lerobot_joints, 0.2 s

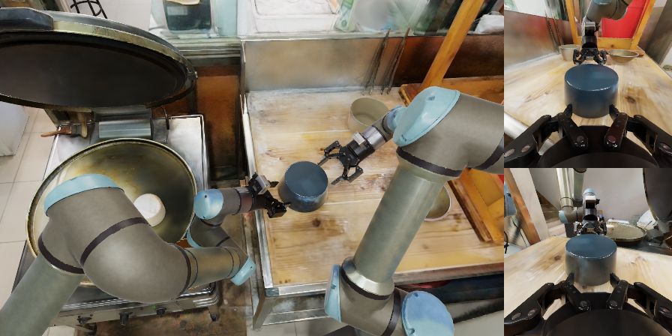R joints 54 -55 99 -84 -58 24, 492 -428 40, -21 82 -53, 97 25 0, 79. L joints 28 -37 98 -208 -102 -172, 451 -258 37, 21 -82 -53, -97 -24 0, 80. Camera 6 1 940, 52 -17 -83, -25 -97 5
{"right_j1.pos": 53.6, "right_j2.pos": -55.3, "right_j3.pos": 99.5, "right_j4.pos": -83.6, "right_j5.pos": -58.1, "right_j6.pos": 24.5, "right_grip.pos": 90, "left_j1.pos": 28.4, "left_j2.pos": -37.0, "left_j3.pos": 97.7, "left_j4.pos": -208.4, "left_j5.pos": -102.0, "left_j6.pos": -171.7, "left_grip.pos": 91}

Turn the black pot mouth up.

{"right_j1.pos": 53.7, "right_j2.pos": -55.4, "right_j3.pos": 100.1, "right_j4.pos": -84.1, "right_j5.pos": -57.9, "right_j6.pos": 24.6, "right_grip.pos": 91, "left_j1.pos": 28.2, "left_j2.pos": -36.4, "left_j3.pos": 96.9, "left_j4.pos": -208.1, "left_j5.pos": -102.0, "left_j6.pos": -171.7, "left_grip.pos": 91}
